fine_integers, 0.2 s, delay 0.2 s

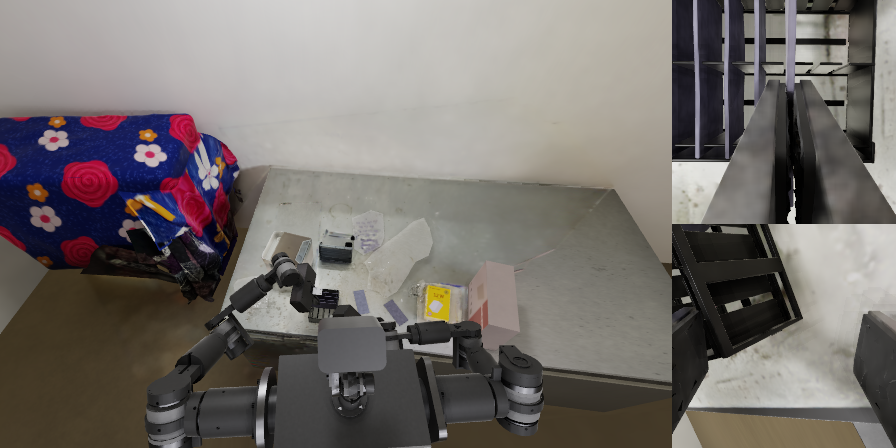R 338 -7 42, 35 46 -82, -49 -65 -58, 54. L 407 81 99, -6 -33 -94, -99 16 1, 1. Camera -113 35 1246, 62 -4 -79, -5 -100 0
33756,-693,4215,-24168,8047,-2571,5354,40748,8089,9908,18569,-21715,3172,95

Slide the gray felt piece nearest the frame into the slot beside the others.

33757,-691,4216,-24165,8053,-2569,5266,40769,8022,9575,18649,-21655,3192,0
